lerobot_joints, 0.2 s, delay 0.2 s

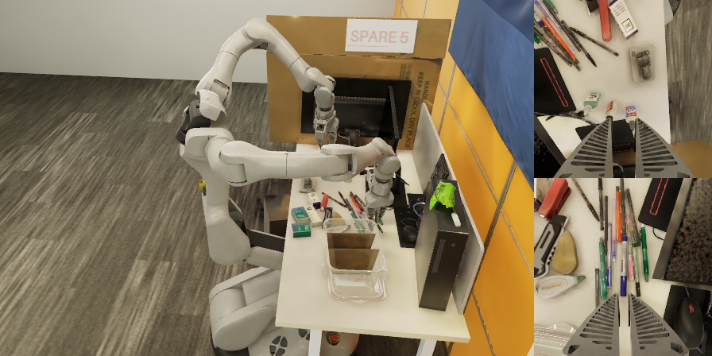R joints 12 -23 -115 -75 46 -39 49, 339 -54 59, 7 18 -98, 100 -3 6, 16. L joints -60 37 156 -117 -23 22 -57, 252 319 195, 18 29 -94, -86 52 -1, 37. Base. Camera -363 -1379 1245, 17 81 -56, 98 -20 0
{"right_j1.pos": 12.3, "right_j2.pos": -23.2, "right_j3.pos": -115.2, "right_j4.pos": -74.7, "right_j5.pos": 45.9, "right_j6.pos": -39.3, "right_j7.pos": 49.2, "right_grip.pos": 13, "left_j1.pos": -59.6, "left_j2.pos": 36.8, "left_j3.pos": 156.2, "left_j4.pos": -117.1, "left_j5.pos": -22.6, "left_j6.pos": 22.4, "left_j7.pos": -56.9, "left_grip.pos": 31, "forward.pos": 0.0, "left.pos": 0.0, "turn_left.pos": 0.0}

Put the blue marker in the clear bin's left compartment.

{"right_j1.pos": 10.8, "right_j2.pos": -22.5, "right_j3.pos": -114.8, "right_j4.pos": -73.3, "right_j5.pos": 46.1, "right_j6.pos": -39.1, "right_j7.pos": 48.2, "right_grip.pos": 13, "left_j1.pos": -59.6, "left_j2.pos": 36.8, "left_j3.pos": 156.2, "left_j4.pos": -117.1, "left_j5.pos": -22.6, "left_j6.pos": 22.4, "left_j7.pos": -56.9, "left_grip.pos": 32, "forward.pos": 0.0, "left.pos": 0.0, "turn_left.pos": 0.0}
